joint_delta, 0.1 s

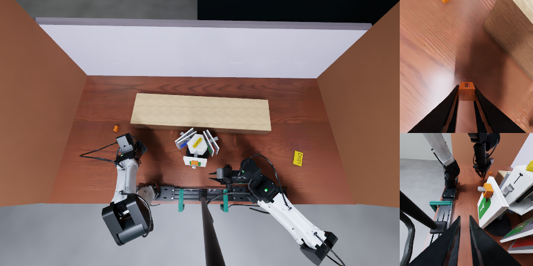R joints 41 25 15 -20 -43 -25, 79 -33 158, 3 93 -37, 100 -1 6, 16. L joints 26 66 29 -27 -2 -18, 229 358 57, 40 21 -89, 65 -75 12, 21. Camera 23 32 896, 34 -1 -94, 1 -100 1

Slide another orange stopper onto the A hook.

R500500500500500500501 L497509500518542549485
